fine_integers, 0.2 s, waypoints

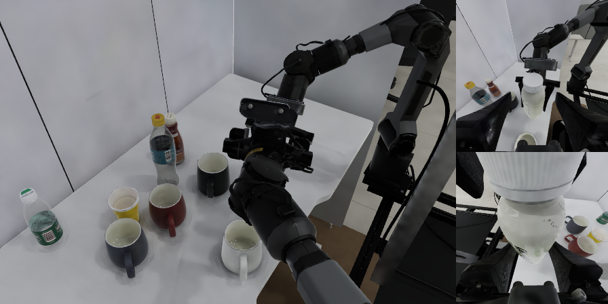R 191 21 241, -15 82 -55, 98 18 1, 57. L 176 56 332, 35 -86 -37, -93 -37 -3, 81. Camera -41 519 754, 41 -62 -67, -83 -56 0
19138,2116,24072,-14479,-17483,-7848,5736,17646,5645,33192,18012,-12551,12496,8131

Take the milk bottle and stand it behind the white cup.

19138,2116,24071,-14481,-17481,-7854,4562,18334,4568,32101,18089,-12508,12489,8174
